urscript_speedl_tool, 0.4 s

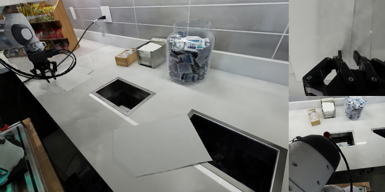R -601 377 730, 0 100 0, -58 0 -81, 36. Camera 404, -6 61 79, 99 11 0

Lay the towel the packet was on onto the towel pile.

speedl(in_tool([0.115, -0.006, -0.068, 0.01, 0.00, 0.41]), a=5)
rq_move(149)
